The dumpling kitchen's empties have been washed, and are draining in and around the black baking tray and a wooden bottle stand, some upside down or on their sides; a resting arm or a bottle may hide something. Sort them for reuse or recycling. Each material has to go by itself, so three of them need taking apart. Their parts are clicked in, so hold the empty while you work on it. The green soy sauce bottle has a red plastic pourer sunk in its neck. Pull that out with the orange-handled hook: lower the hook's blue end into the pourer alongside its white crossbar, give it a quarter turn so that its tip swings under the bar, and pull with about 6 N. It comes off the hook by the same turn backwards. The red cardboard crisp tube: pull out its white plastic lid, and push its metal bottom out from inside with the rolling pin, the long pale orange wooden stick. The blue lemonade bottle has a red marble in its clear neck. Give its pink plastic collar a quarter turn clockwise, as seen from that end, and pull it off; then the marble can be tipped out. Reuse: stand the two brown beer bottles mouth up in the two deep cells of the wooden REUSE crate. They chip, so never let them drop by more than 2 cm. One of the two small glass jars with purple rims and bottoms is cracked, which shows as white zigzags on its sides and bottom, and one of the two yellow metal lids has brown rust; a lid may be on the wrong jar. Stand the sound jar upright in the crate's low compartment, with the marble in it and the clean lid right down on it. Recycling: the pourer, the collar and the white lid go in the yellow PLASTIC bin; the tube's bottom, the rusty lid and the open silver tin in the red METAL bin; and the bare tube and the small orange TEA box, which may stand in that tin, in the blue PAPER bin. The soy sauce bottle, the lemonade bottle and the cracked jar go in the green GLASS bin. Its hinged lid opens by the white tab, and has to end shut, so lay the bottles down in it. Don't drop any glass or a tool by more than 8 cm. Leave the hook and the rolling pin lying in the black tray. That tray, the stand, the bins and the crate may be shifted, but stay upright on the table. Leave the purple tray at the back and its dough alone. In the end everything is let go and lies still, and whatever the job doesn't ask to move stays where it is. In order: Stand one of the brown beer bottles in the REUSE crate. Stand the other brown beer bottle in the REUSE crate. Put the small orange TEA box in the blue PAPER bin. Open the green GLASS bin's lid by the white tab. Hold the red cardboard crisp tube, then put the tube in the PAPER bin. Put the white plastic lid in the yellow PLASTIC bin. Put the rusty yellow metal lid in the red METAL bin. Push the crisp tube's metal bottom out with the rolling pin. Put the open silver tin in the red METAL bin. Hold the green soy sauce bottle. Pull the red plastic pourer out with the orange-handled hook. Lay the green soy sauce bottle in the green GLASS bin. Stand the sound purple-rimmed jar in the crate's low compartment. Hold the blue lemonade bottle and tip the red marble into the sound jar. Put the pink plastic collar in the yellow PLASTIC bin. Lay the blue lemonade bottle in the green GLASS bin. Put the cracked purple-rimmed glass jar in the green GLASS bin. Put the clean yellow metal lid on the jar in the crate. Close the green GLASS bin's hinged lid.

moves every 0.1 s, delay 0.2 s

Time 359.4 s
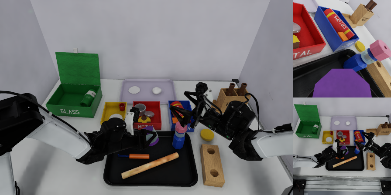C541 R526606371424493564436502423085 L504644365576537554564440452056

R492493503500499504500 L520428521465505455490
R501497502500501502500 L522428514466508455490
R503499499 L522431506470511458490
R502499499 L520433502473512461490
R502499498 L514441501480511467490
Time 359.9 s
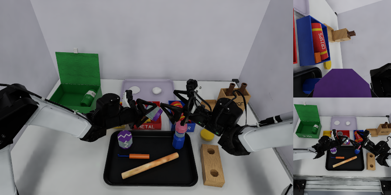C541 R519605372421491561440496420085 L508625377586518547526404490056

R502499498 L508445502485510473490
R502499498 L502453505493506480490
R502499499 L497460508499504487490
R502499499 L498466507503502490490
R502499498 L499469505506502492490
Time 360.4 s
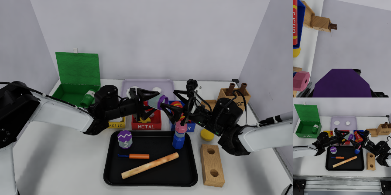C541 R519605372421491561440496420085 L511614378592504539497401517056

R502500499 L501469503507502493490
R502501499 L502469502507502493490
L502469502507502493490
L502469503507502493490
L501472502507502494490
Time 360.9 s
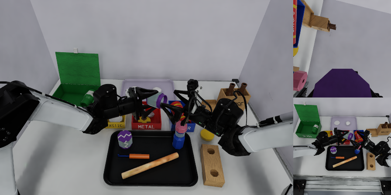C541 R519605372421490561440495420085 L510613379592503539495402519056

L500480502505501496490
L499490500503501498490
L499496499
L499498499
hold
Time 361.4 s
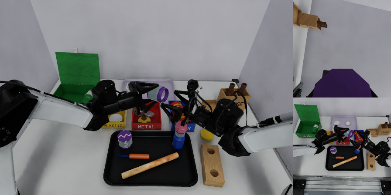C541 R520605372421490561439495421085 L511606380593495537490402514056

hold
hold
R496502505499503499500
R491505511498506498500
R482504517498505498500
R473502522499502497500
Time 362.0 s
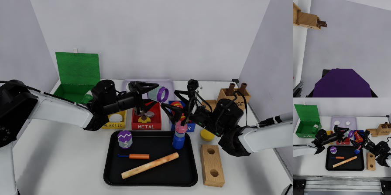C541 R520605372422490562438495421085 L511606380593495537489402514056

R474503522499501497500
R479505517499500497500
R485503508500499498500
R488500503501497499500
R490500502 L500502501
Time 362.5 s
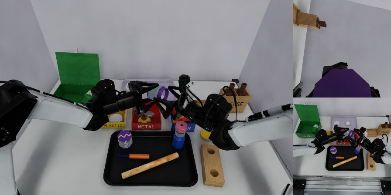C541 R514604378424489564436495423085 L511605379593495537489401513056

R491501501 L500503501
R491501502 L500502501
R491501502 L500502500
R491501502501498499460 L500502500
R491501502501498499460 L500502500
R492501501501498499460 L500503500
R497501502500500499460 L501502499
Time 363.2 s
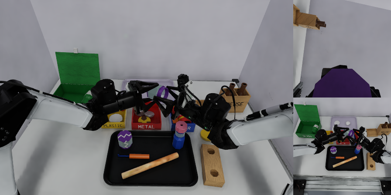C541 R512604378423489563437495422064 L511605380593495537489401513056

R498501501500500499460 L503502497
R498501501500500499460 L503502497
R498501500 L502502498
R499501500 L502502498
L502502498
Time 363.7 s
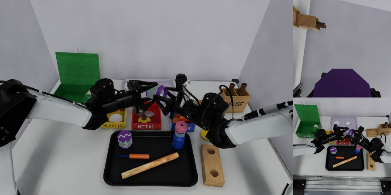C541 R511604378423489562438495422056 L510605381593495537489401513056

L502502498
L502502498
L502502498
L502502498
L502502498
L502502498
L502502498
L502502498
L502502498
L502502498
L502502498
L502502498
L501502498500500501524
L501502499500500501524
L501502499500500501523
R501494500501500503490 L496502505
R503488501502500506490 L491502512500497501500
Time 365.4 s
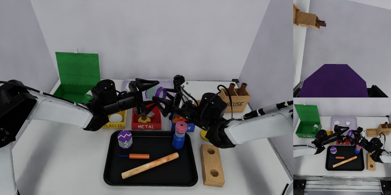C541 R511606378422494562438497422056 L512605378593495536489401513077

R503488501502500506490 L490501512500497500500
R503488501502500506490 L492501511
R502490501502500505490 L495501506
R502493500501500504490
R501497500 L502501498
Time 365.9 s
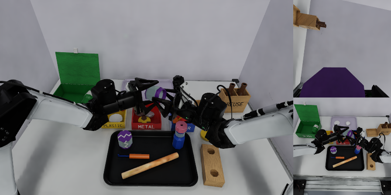C541 R510605378422492562438497422056 L511605380593495537489401513078

L502500497
L495501493
R500503500 L489501489500502500500
R500503500 L476502484
R500503500 L466500480
